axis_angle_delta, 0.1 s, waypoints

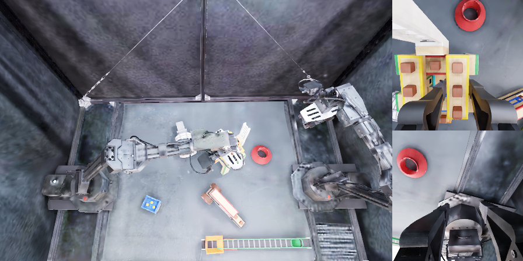R 192 -396 234, 0 0 -100, 35 -94 0, 39. L 100 -106 163, 11 -20 -97, -87 -50 0, 31. Camera -188 18 1056, 40 2 -92, 0 -100 -2

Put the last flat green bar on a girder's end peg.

right rotation: 0.19 0.62 -0.76 0.6; gripper: 3.8
left position: 1.1 -0.3 -1.0; rotation: -0.46 -0.89 0.05 1.7; gripper: 0.0
